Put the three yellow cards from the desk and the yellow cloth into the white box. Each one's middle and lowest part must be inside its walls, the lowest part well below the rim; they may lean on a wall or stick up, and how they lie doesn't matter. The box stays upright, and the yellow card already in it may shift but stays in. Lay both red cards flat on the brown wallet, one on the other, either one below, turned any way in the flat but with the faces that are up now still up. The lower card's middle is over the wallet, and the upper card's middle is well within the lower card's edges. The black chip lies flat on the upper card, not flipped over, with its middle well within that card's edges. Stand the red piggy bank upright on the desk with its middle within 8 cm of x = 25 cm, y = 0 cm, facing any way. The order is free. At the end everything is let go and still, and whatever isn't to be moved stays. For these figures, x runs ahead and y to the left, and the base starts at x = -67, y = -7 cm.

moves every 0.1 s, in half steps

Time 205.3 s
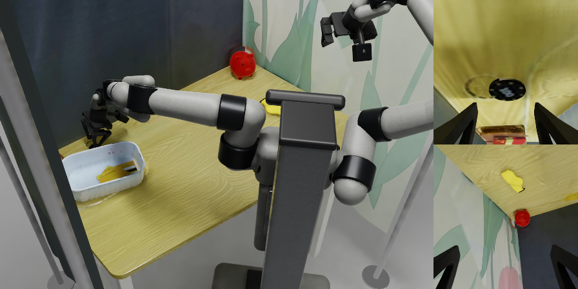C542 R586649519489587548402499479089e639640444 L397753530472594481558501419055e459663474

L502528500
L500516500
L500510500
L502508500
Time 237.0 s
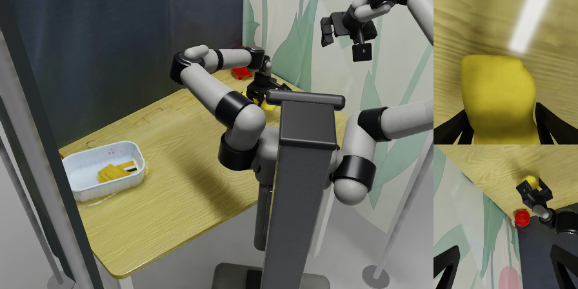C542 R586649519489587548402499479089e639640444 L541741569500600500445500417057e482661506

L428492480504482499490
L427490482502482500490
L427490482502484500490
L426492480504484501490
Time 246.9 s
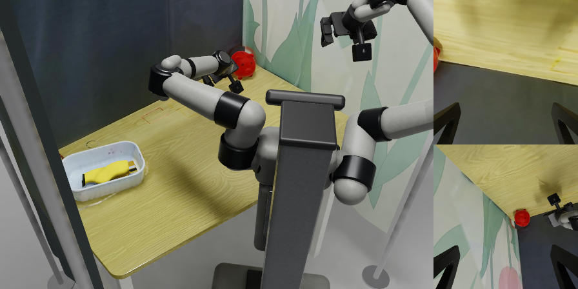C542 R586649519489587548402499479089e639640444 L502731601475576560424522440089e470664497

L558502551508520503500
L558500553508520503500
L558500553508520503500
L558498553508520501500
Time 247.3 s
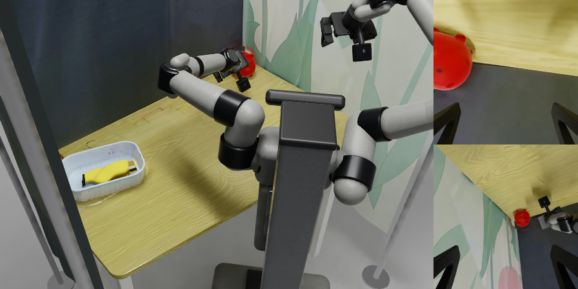C542 R586649519489587548402499479089e639640444 L512730612482571568416524452089e475668504

L558500551508520501500
L556500551510518501500
L536504529504512499500
L534504524502512500500
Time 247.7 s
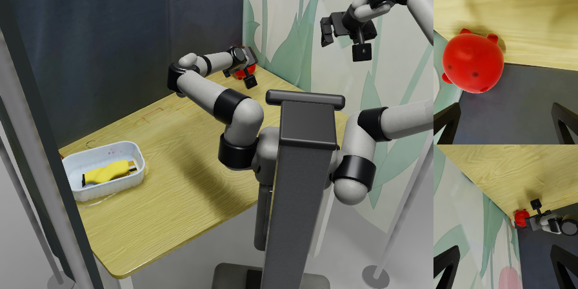C542 R586649519489587548402499479089e639640444 L521730620489567573411526462089e480671510

L532500530506512499500
L531500532506510499500
L529506516502508500500
L522508513502508500500
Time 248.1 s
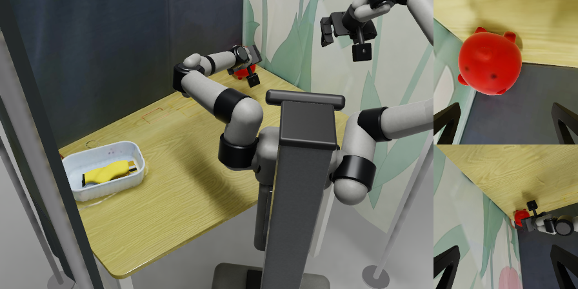C542 R586649519489587548402499479089e639640444 L526730625493564576409527468089e484673513

L516510514502506500500
L512512514
L516512510500506500500
L513508508
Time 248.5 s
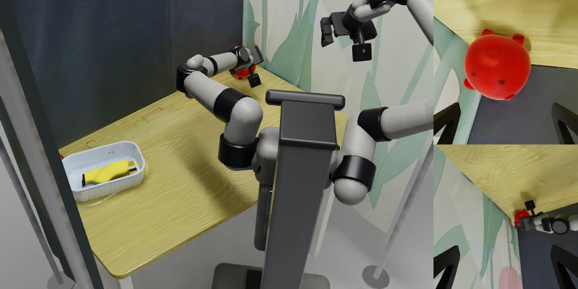C542 R586649519489587548402499479089e639640444 L528731627494563577408528471089e485675515

L509508507
L509506507500504500500
L511506507
L509508507
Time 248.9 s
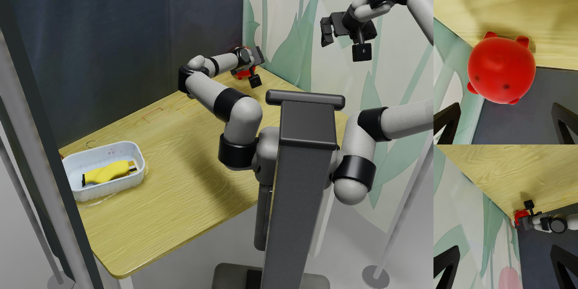C542 R586649519489587548402499479089e639640444 L529732628496563578408527473089e487676516

L507506505500502498500
L506504501
hold
hold
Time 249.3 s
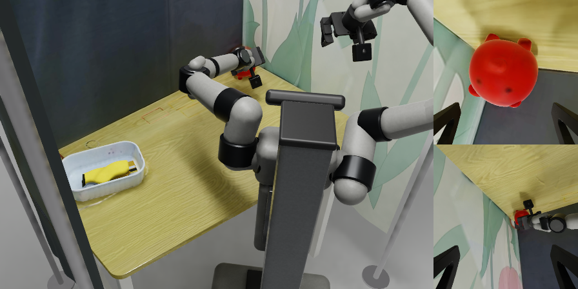C542 R586649519489587548402499479089e639640444 L530733629496563578408528473089e488678517

hold
L505518520
L509536537
L511544535
L515540524
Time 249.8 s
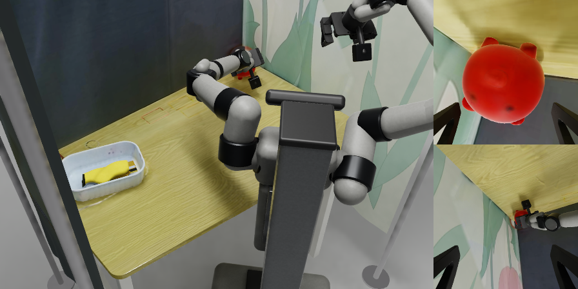C542 R586649519489587548402499479089e639640444 L530738635496562578408528473089e492682520

L511522521
L504514516
L505510509
L503510506
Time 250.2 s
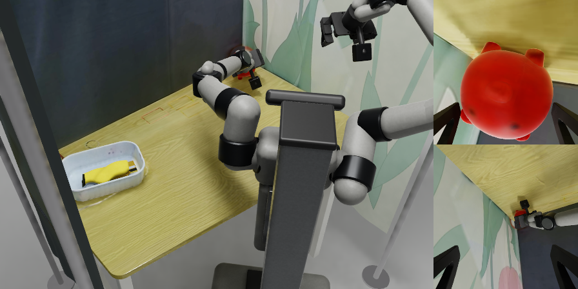C542 R586649519489587548402499479089e639640444 L531741638497562578408528473089e497685522

L503510506
L501506508
L503506506
L503506504
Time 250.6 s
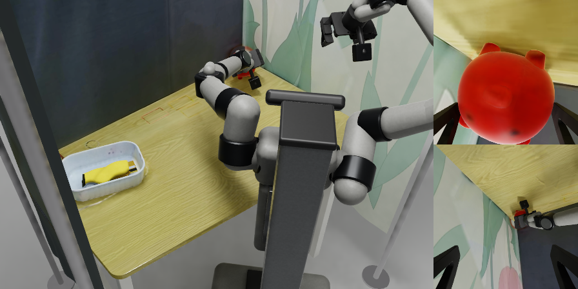C542 R586649519489587548402499479089e639640444 L531742640497562578408528473089e498685523

L502506500498500500486
L502506498498500500486
L502506498498500500487
L502506498498500500487
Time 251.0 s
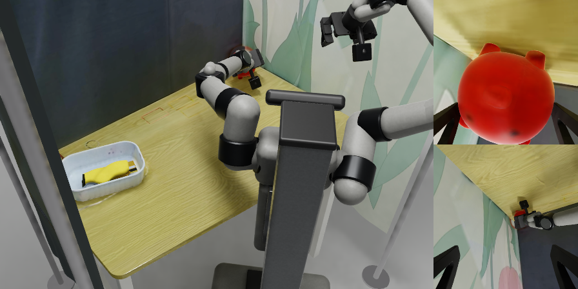C542 R586649519489587548402499479089e639640444 L531742640497562578408528473089e499686523

L502506498498500500487
L502502498
L502500498
L502492498
L502484500
L500474500
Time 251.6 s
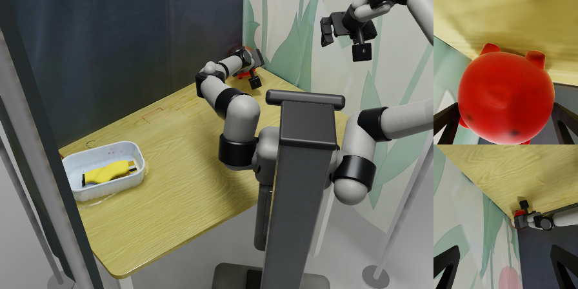C542 R586649519489587548402499479089e639640444 L531742640497563577408527474089e499685523

L498466500
L500470502
L500478502
L498490500
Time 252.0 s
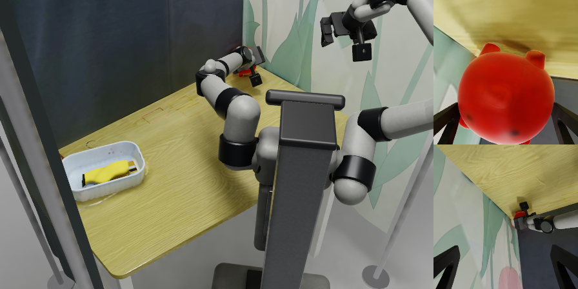C542 R586649519489587548402499479089e639640444 L531739640497563577407527474089e499684523

L498492500
L498490500
L498492500
L498492500
L500492502
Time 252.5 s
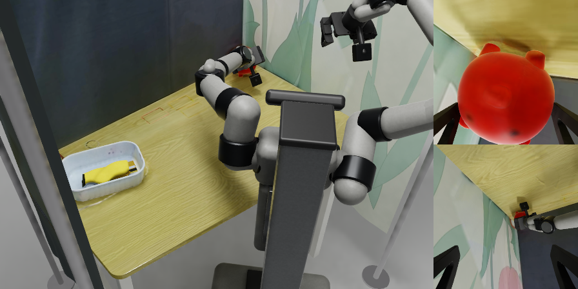C542 R586649519489587548402499479089e639640444 L531738640497563577408528473089e498683522

L500494502
hold
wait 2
L488498473502504500490
L476500447502508500490
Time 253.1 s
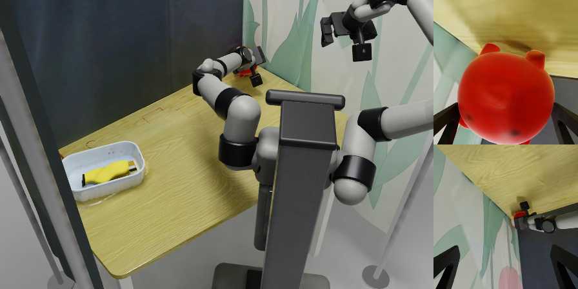C542 R586649519489587548402499479089e639640444 L532738636499563578407528476089e494682521

L459500435500508500490
L445494441500506500490
L453492440502508500490
L463494439502508500490
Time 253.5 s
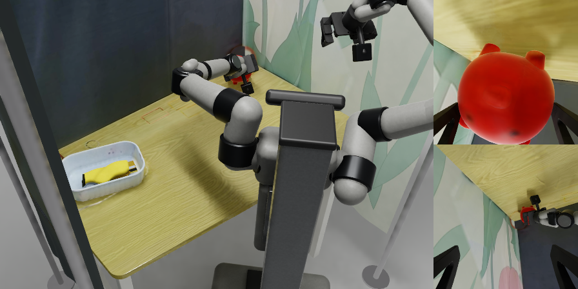C542 R586649519489587548402499479089e639640444 L525738625503563577406527481088e482677513

L465498436502508500490
L463494437502508500490
L461494437502508500490
L463494437502508500490
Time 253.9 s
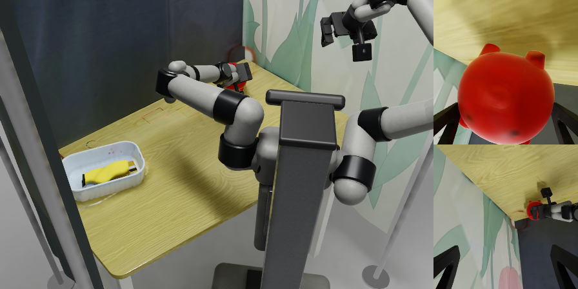C542 R586649519489587548402499479089e639640444 L519738611508564577405527487088e473671504

L463496437502508500490
L465494438502510500490
L463494439502508500490
L465494436502508500490
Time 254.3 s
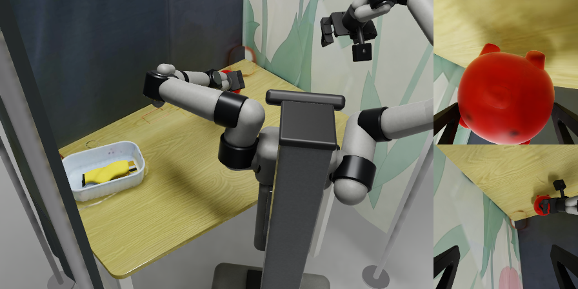C542 R586649519489587548402499479089e639640444 L512739596514564576404528494088e466666492

L466496434502510500490
L465494436504510499490
L465494436502510502490
L467496436502510502490
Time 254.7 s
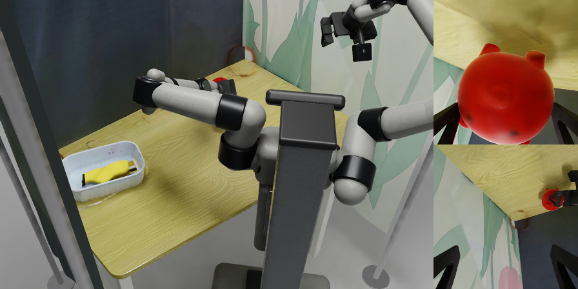C542 R586649519489587548402499479089e639640444 L506738583518563576404528500088e461663480

L469496436502510500490
L468500432500510500490
L466500432500510500490
L468498432500510500490
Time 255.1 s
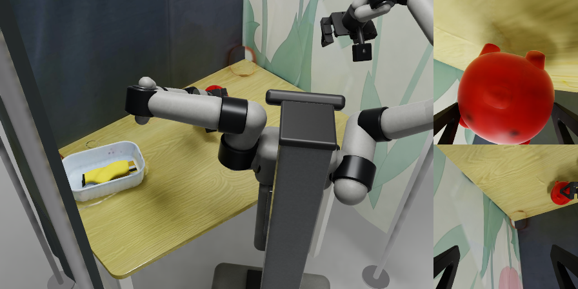C542 R586649519489587548402499479089e639640444 L500739570524563574404528507088e459661467

L468498432500510500490
L470498431500510500490
L470498431500510500490
L472500431500510500490
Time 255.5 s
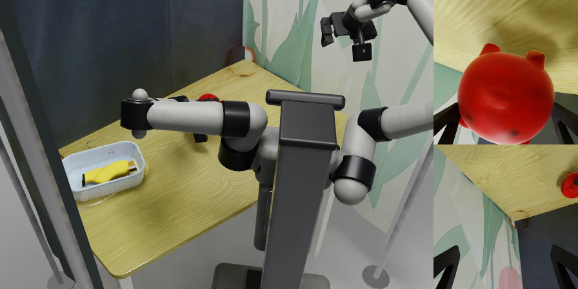C542 R586649519489587548402499479089e639640444 L494739558528563573405528513088e458660455

L474500431500510500490
L476500429500508500490
L480498428502508500490
L481498426500508500490
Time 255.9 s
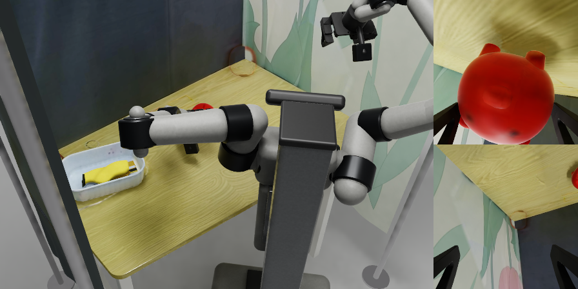C542 R586649519489587548402499479089e639640444 L489739543533563571406527519088e460662438

L486498427500508500490
L488498427502508500490
L494510454
L496518482e504490501
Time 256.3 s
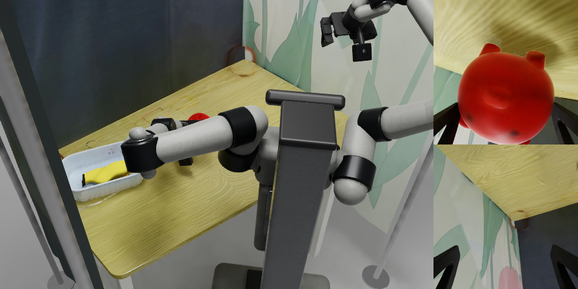C542 R586649519489587548402499479089e639640444 L486740532535562570406527522088e464665426

L502518498e497484521
L505518495
L509512495
L506508499
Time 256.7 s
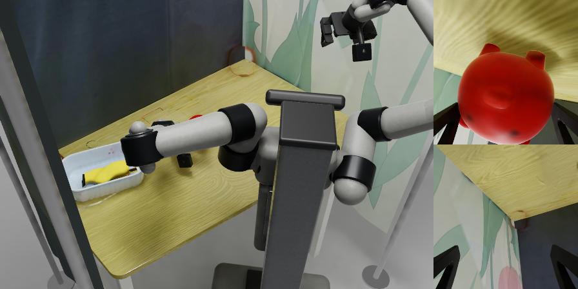C542 R586649519489587548402499479089e639640444 L486742532535562570406527522088e463663429

L502506498498502500514
L501506494
L498500486
L493492479
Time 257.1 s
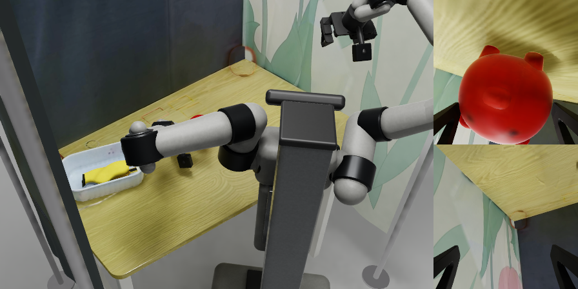C542 R586649519489587548402499479089e639640444 L486742531535562570407528523089e463663429

L488472471
L487454467
L488444475
L492442483
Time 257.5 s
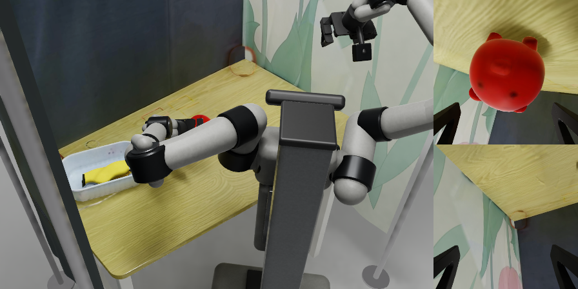C542 R586649519489587548402499479089e639640444 L483733526535563569406527523089e468665418

L498438488
L500438488
L503464492
L505490495e501514490
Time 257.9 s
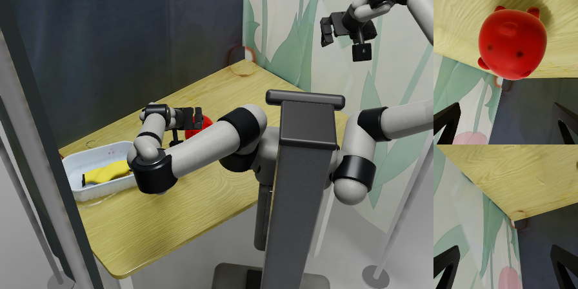C542 R586649519489587548402499479089e639640444 L483722525535563570406526523089e471666413

L505506495e497512496
hold
L498502498
L498504498
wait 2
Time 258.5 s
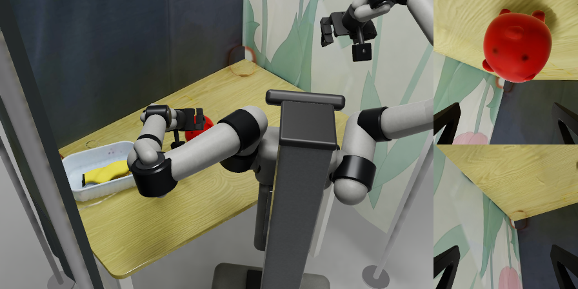C542 R586649519489587548402499479089e639640444 L483723524536562570407527523089e471667413

hold
hold
hold
hold
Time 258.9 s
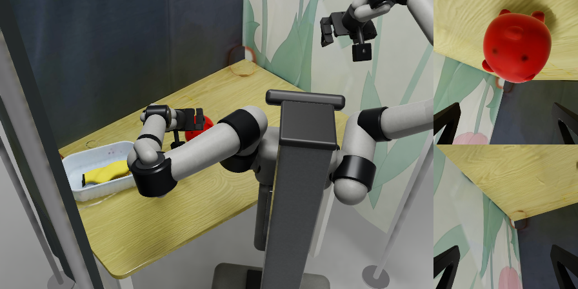C542 R586649519489587548402499479089e639640444 L483723524536563569407527523089e471667413

hold
hold
hold
hold
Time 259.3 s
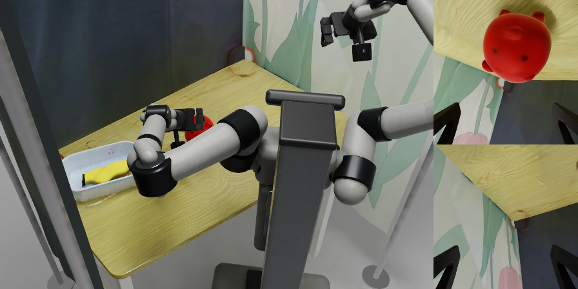C542 R586649519489587548402499479089e639640444 L483723524536563569407527523089e471667413

hold
hold
hold
hold
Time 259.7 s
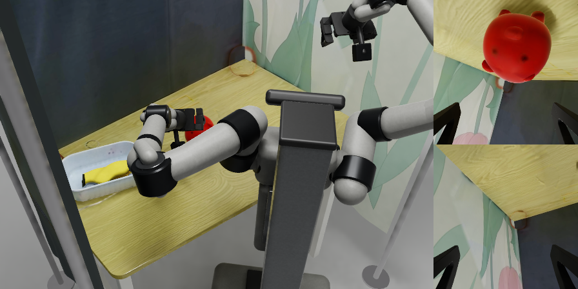C542 R586649519489587548402499479089e639640444 L483723524536563569407527523089e471667413

done
